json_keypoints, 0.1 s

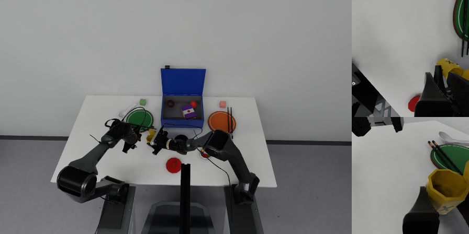R 270 167 47, 38 81 -45, 91 -41 3, 43. L 216 228 132, 17 -8 -98, 88 -43 19, 30. Camera -194 15 988, 55 1 -83, 1 -100 -1
{"right": {"points": [225.0, 69.8, 101.9, 241.4, 179.6, 46.5, 298.8, 154.1, 48.5]}, "left": {"points": [195.7, 238.0, 249.7, 238.2, 217.5, 136.5, 194.2, 238.9, 127.1]}}

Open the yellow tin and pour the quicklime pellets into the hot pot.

{"right": {"points": [225.6, 71.8, 76.7, 250.3, 178.2, 21.5, 293.3, 157.6, 21.7]}, "left": {"points": [195.5, 238.0, 249.7, 238.3, 217.4, 136.6, 194.1, 239.0, 127.1]}}
